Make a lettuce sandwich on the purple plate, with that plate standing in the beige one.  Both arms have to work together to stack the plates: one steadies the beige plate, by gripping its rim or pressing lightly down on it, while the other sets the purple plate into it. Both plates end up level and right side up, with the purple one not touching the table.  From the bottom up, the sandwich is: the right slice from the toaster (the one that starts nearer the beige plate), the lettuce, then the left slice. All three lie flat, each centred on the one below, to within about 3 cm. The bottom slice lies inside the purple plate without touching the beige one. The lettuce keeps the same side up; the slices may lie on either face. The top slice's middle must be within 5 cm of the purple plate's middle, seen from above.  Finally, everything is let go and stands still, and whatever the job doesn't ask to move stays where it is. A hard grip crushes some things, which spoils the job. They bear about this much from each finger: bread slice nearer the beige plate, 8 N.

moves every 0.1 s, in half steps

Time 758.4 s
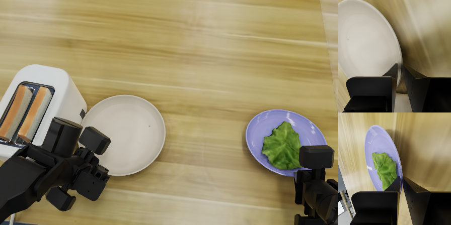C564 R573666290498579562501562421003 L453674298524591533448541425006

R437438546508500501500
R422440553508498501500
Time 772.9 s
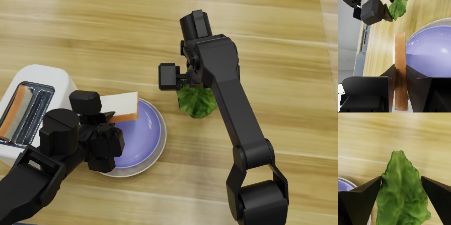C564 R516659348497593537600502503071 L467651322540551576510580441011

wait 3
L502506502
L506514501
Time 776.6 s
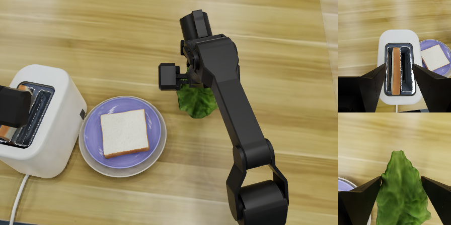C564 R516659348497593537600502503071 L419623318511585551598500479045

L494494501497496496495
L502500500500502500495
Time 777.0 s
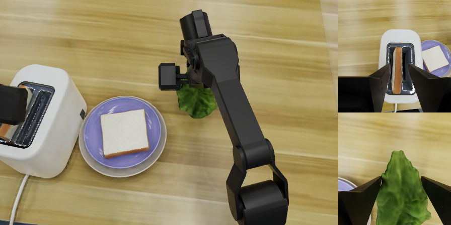C564 R516659348497593537600502503071 L418622318512585551598499480034

hold
hold
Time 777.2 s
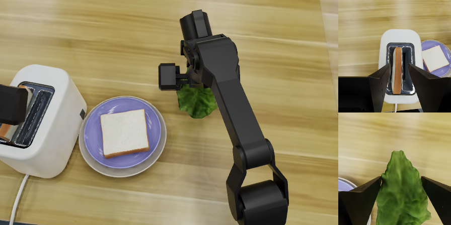C564 R516659348497593537600502503071 L418623318512585551598499480034

hold
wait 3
R489500496500496500500 L500506500
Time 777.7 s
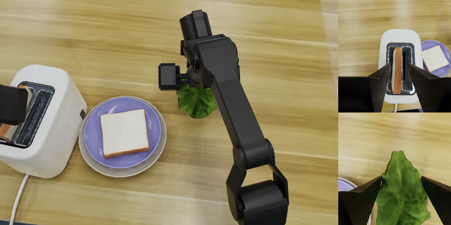C564 R516659348497593537600502503071 L418623318512585551598499479034

R476500492500494500500 L500514500
R445502486500488500500 L500530500500504500500
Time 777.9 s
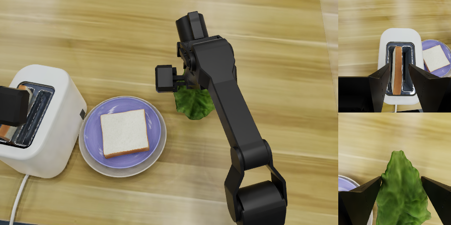C564 R513659347496593536600502505071 L418625318512585551598499479034

R421502480500482500500 L502544500500506500500
R403504471500478500500 L500550500498506500500
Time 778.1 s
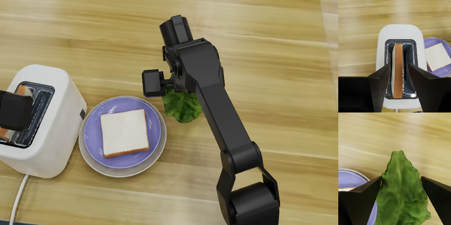C564 R507659345494593536599502510071 L418628318513585550597499478034

R396504466500476500500 L502546500
R395504460500476500500 L500538500500502502495
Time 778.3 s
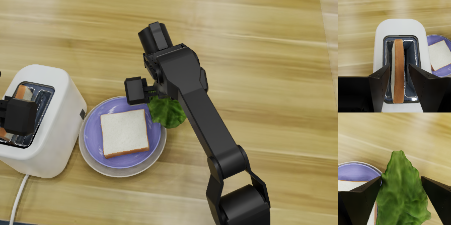C564 R497660342492593535598502518071 L418633318514586550597498476034

R394504456500474500500 L500532500500502500495
R400506451500474500500 L500518500500500500495
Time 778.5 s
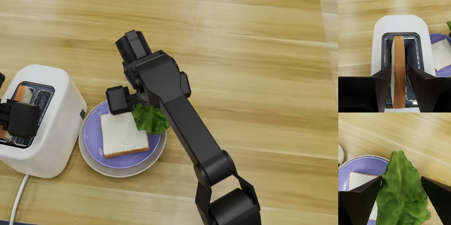C564 R484660336488593534596502529071 L419637318514586550597499476028

R403506448500476500500 L500510500500500500495
R416512452500480500500 L500504500500500500495
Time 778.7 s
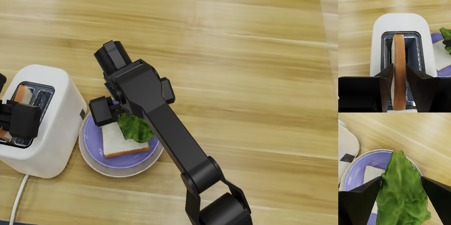C564 R474661331485593533593502537071 L419637318514586550597499475022

R429514458498484498500 L500502500500500500495
R454526472495490497500 L500498500502500500495
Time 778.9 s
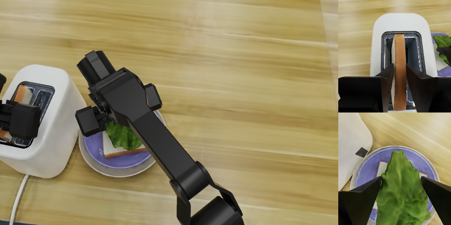C564 R468663327484594531591502542071 L418637318514585550597499476018

R472530483495494497500 L500500500500500500495
R491532494495498495500 L500498500500500500495
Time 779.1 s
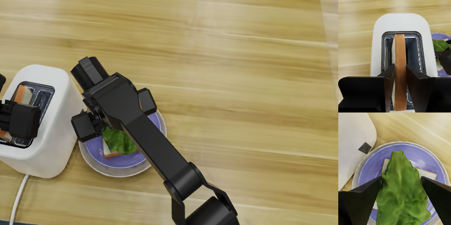C564 R466666325485594529590501543071 L418637318514585550597499476015

R495526497495500495500 L500498500500500500495
R498516498496500499515
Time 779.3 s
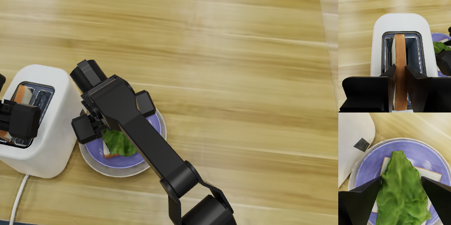C564 R466669325487595528590500543075 L418637318514585550597499476011

R496506499498500500515
R498504500498500500508
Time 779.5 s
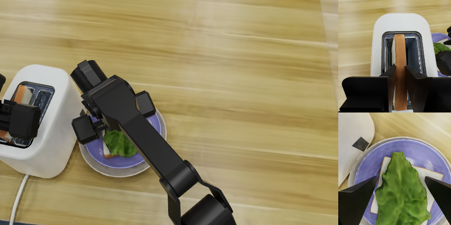C564 R466669325487595527590501543087 L418637318514585550597499476012

hold
hold
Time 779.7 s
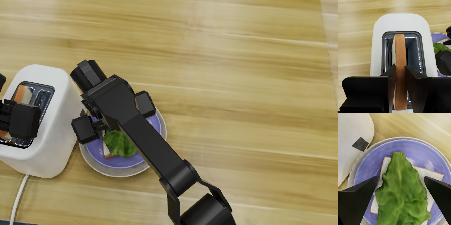C564 R466669325487595527590500543086 L418637318514585550597499476012

hold
hold
R500494500 L502494500
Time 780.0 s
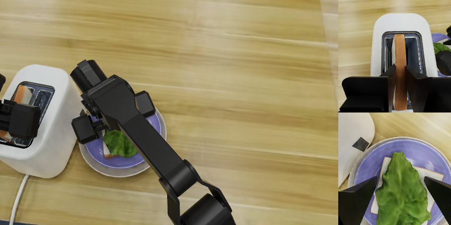C564 R465669325487595527590501543086 L418637318514586550597499476012

R500488500502500502500 L500484500
R500470500507500503500 L498454500
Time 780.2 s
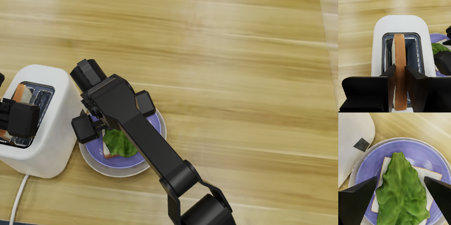C564 R466668325486595528590501543086 L418635318514586550597498476012

R500456500509500504500 L498432500
R513444504509502506500 L498410498
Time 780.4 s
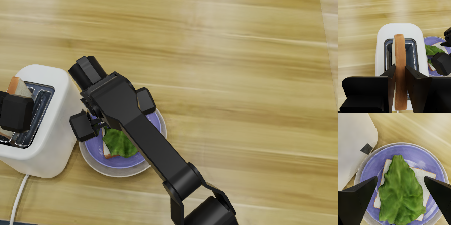C564 R466663325484594531591501542086 L418627318514585550597498476012

R528440507510506508500 L498402498
R562444517507514507500 L504412497504500501500
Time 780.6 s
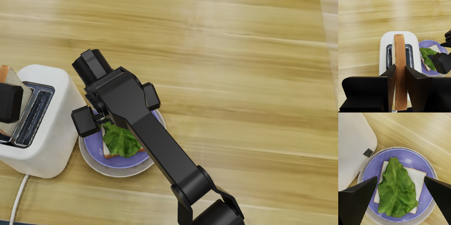C564 R469657327483592534592502540086 L418618318514585550597499475012

R592454526505520503500 L511430496
R617462528502526502500 L543460492505502503500
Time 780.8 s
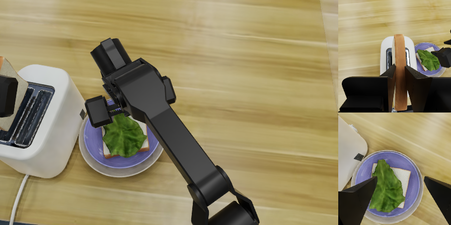C564 R479652330484592537594503533086 L421612317514585551597500474012

R628470523500528500500 L572480485503506504500
R629476515500528498500 L602496479510520512500
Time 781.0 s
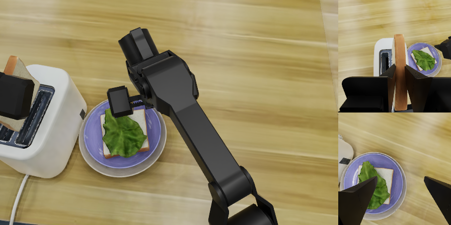C564 R492649332488592538597503523086 L429610316514584552596502471012

R627476507500528500500 L616500477522530518500
R618480501500526500500 L624512479533544525500
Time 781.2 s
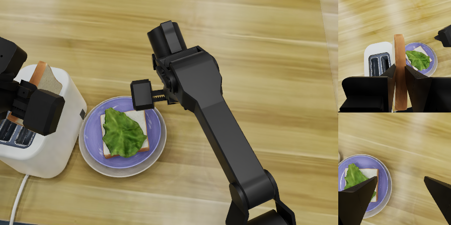C564 R505647333492592539599503514086 L442611313515581557590512459012

R609480496500524500500 L617518483540552529500
R578488494498518498500 L606538501550562538500
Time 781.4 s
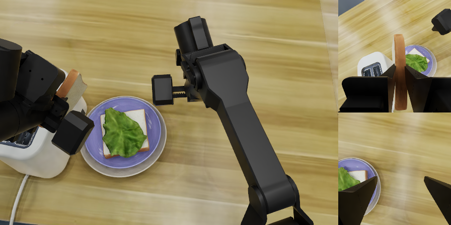C564 R515645333495592540600503506086 L453614312519573565579528445012

R552490495500512500500 L597554517557568545500
R524496496 L575572519560566550500
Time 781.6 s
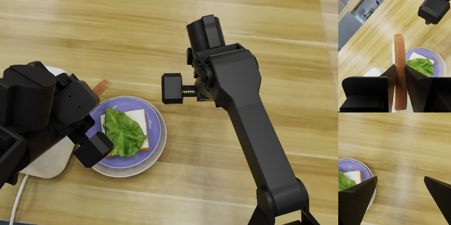C564 R519644332496592539600503503086 L461618313524565572563545437012

R508500499 L565576511562564552500
L546580498560554548500
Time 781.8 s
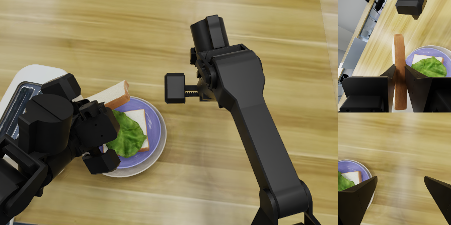C564 R520644332497592540600503502086 L468628314533552579532572439012

L539582489557546545500
L519582492540528531500
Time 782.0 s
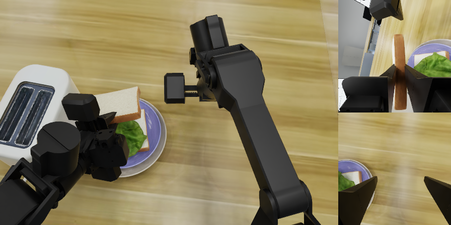C564 R520644332497592540600503502086 L472637313539542582513586450012

L506584499526518522500
L497560505514508508500
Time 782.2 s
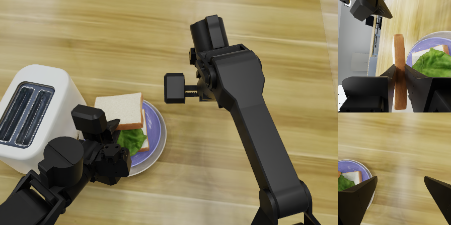C564 R520644332497592540600503502086 L472645313541538583506590456012

L497540507
L499514504
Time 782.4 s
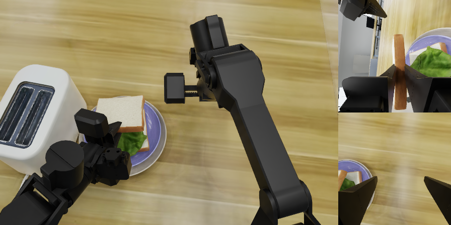C564 R520644332497592540600503502086 L472648314542537583505590457012

L498506502
hold
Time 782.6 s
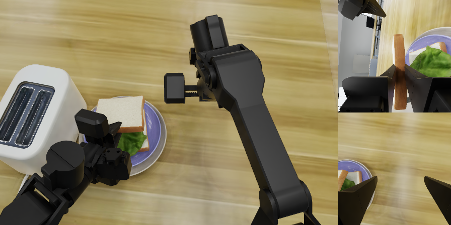C564 R520644332497592540600503502086 L472648314542537583505590457012

hold
L498506500
L498512500
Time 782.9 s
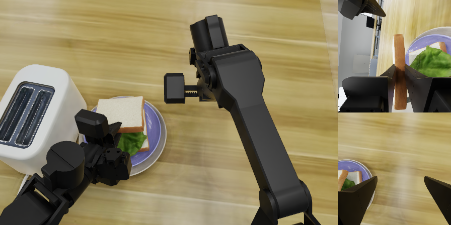C564 R520644332497592540600503502086 L472648314542537583505590457012

L500526500
L500532500
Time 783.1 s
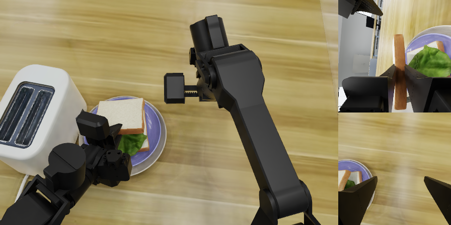C564 R520644332497592540600503502086 L471651314542537583505590457012

L500532500
L498528500
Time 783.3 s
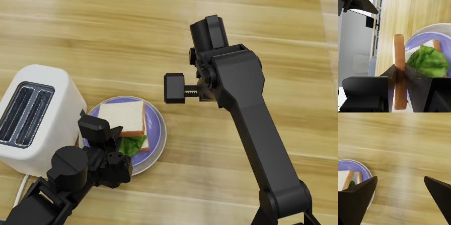C564 R520644332497592540600503502086 L471654314542537583505590457012

L500516500500500500540
L498508500500500500540
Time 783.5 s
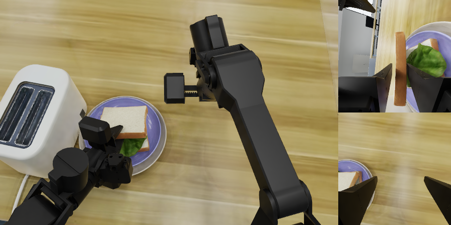C564 R520644332497592540600503502086 L471656314542537583505590457025

L498504500498500500534
L500502500500500500513
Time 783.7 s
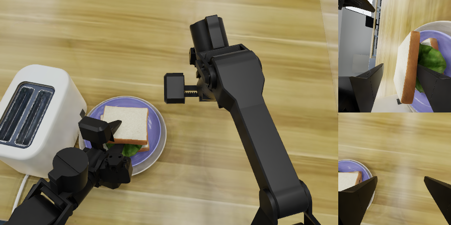C564 R520644332497592540600503502086 L471656314542537583505590457058

hold
hold
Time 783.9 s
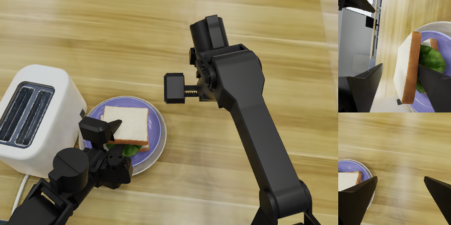C564 R520644332497592540600503502086 L471656314542537583505590457060

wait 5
L499502496
L501500492
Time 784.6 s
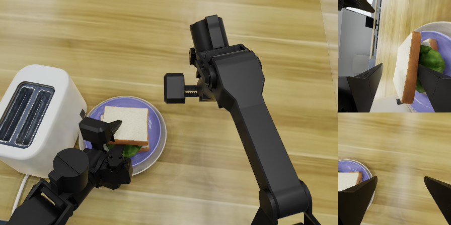C564 R520644332497592540600503502086 L471656313542537583505590457060

L504500477
L504498469
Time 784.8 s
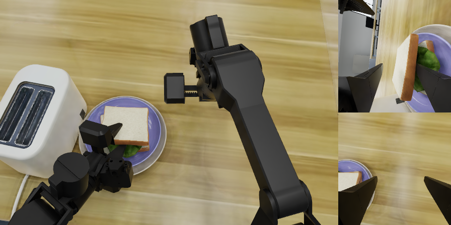C564 R520644332497592540600503502086 L472656312542537583505590457060

L506494456
L507490450
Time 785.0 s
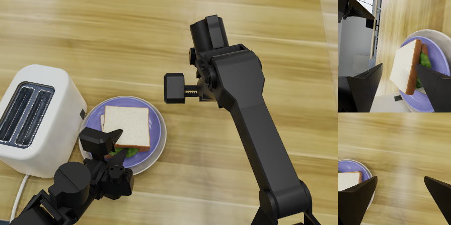C564 R520644332497592540600503502086 L473655306542537583505590458060

L506472452493496495500
L505460460486492490500
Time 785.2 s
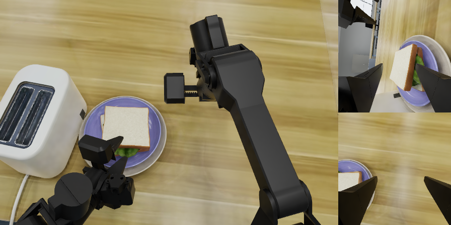C564 R520644332497592540600503502086 L473653303542537583505590456060

L502456475469480473500
L498462488454470462500
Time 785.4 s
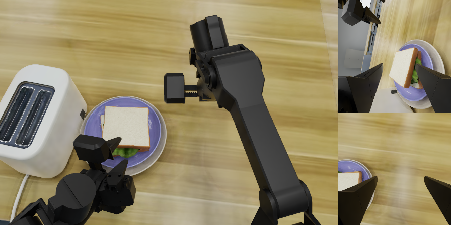C564 R520644332497592540600503502086 L473648300539544581519582446060

L493470493442458448500
L489478494435450443500
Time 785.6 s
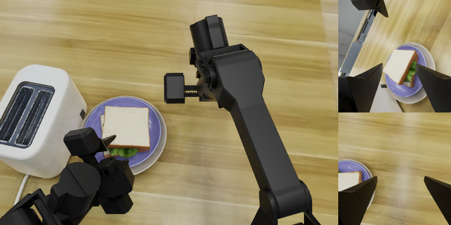C564 R520644332497592540600503502086 L473645299535554577542564436060

L482482489435440443500
L479480484435434447500
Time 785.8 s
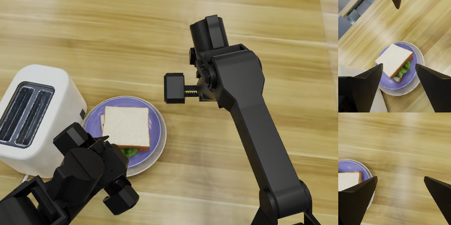C564 R520644332497592540600503502086 L471643298530565570567538436060

L476480480443436455500
L472480479450438460500
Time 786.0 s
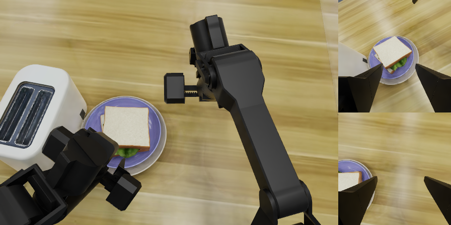C564 R520644332497592540600503502086 L468641296524574563585516449060

L479486484464456472500
L486490488476470482500
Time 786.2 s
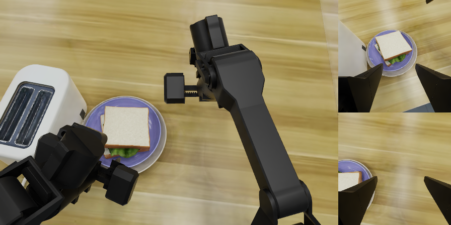C564 R520644332497592540600503502086 L466640294522579558592503461060

L495496495491486494500
hold
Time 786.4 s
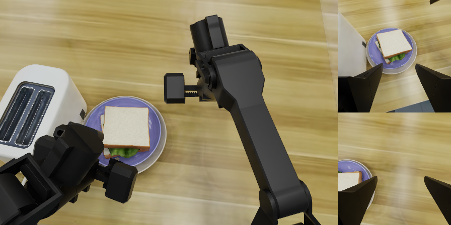C564 R520644332497592540600503502086 L466639293521580557594500465060

hold
hold
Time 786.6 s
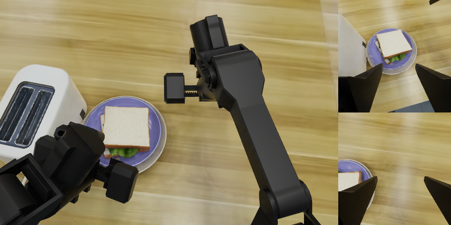C564 R520644332497592540600503502086 L466639293521580557594500465060

hold
hold
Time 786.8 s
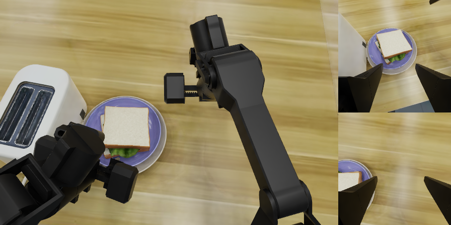C564 R520644332497592540600503502086 L466639293521580557594500465060

hold
hold
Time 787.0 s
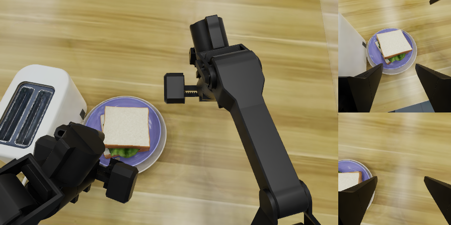C564 R520644332497592540600503502086 L466639294521580557594500465060

hold
hold
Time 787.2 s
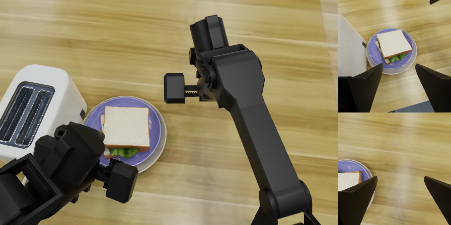C564 R520644332497592540600503502086 L466639294521580557594500465060

hold
hold
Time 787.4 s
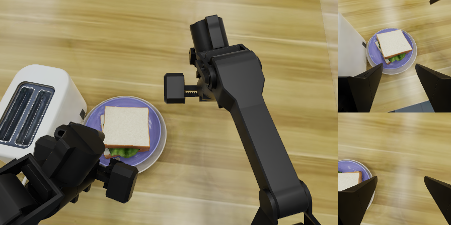C564 R520644332497592540600503502086 L466639294521580557594500465060

hold
hold
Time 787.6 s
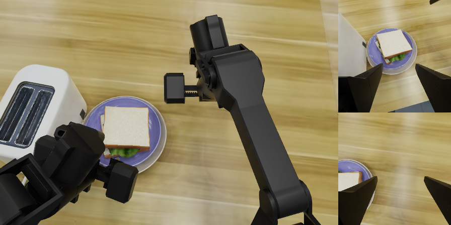C564 R520644332497592540600503502086 L466639294521580557594500465060

done
